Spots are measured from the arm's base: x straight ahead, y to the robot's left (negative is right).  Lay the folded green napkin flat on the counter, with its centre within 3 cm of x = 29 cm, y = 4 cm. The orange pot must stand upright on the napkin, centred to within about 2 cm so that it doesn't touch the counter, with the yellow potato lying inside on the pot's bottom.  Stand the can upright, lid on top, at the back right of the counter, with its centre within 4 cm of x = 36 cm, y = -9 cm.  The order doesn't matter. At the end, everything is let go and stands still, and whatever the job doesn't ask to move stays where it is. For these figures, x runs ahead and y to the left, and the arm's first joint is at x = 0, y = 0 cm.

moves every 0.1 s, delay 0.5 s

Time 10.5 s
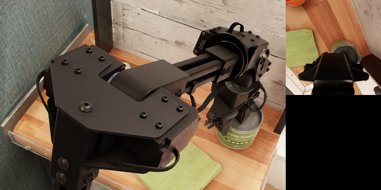C554 R532638332505600503418506443027

R450499532499512502500
R464507521499508502500
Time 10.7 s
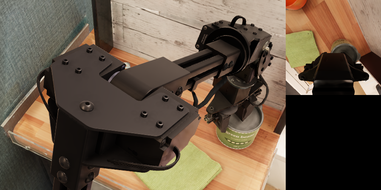C554 R530635334504600501413504450029

R475511513499504501500
R487507506
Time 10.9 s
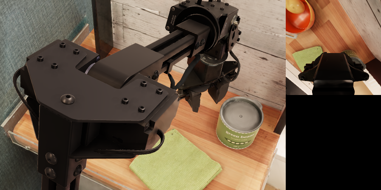C554 R519633341503600500409503460029

R493503503
R496498502
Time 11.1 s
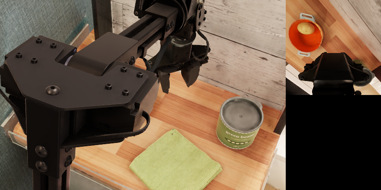C554 R509632349502600501405502469029

R496496501
R496495501
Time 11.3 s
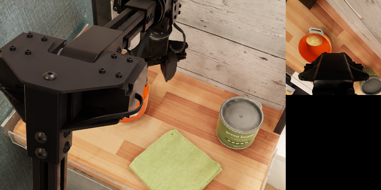C554 R502635352501600499404500473029

R496495502
R496495502
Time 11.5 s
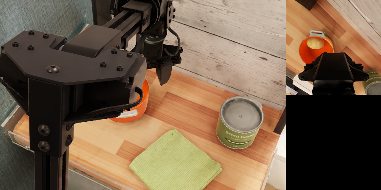C554 R501637353500600498403500475029

R496495501
R497497500
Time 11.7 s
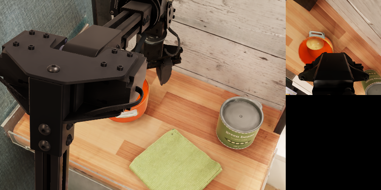C554 R502637353500600498403500475029

R498497501
R499497501
R500498500
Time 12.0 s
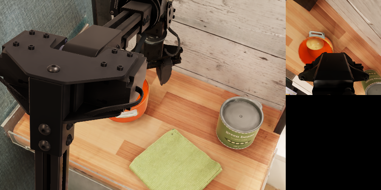C554 R501637353500600498403500475029

hold
hold
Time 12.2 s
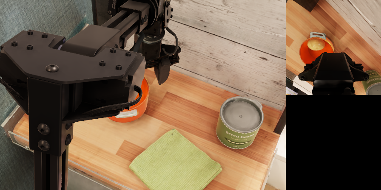C554 R501637353500600498403500475029

hold
hold
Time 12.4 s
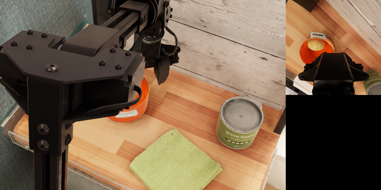C554 R501637353500600498403500476029

R502509497
R503518495501500501500
